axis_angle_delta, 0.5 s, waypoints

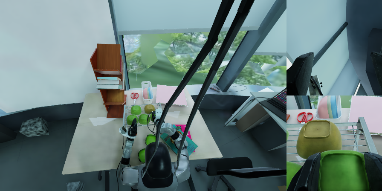R 418 -56 216, 93 3 -36, 3 -100 -1, 48. L 291 105 323, 51 -32 80, -85 -7 52, 63. Camera -115 66 1021, 67 -3 -74, -6 -100 -1

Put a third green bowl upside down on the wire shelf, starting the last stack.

right position: 0.1 0.1 -2.0; rotation: -0.44 -0.86 0.26 1.1; gripper: 1.0
left rotation: -0.07 -0.33 0.94 0.1; gripper: 6.4
